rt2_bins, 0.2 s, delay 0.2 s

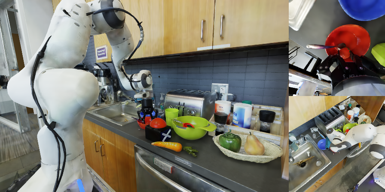R 521 119 29, -16 -17 -97, 73 -68 0, 45. Camera -118 -438 382, 73 66 -19, 67 -74 -4

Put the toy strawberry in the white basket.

0 129 129 128 128 127 128 243
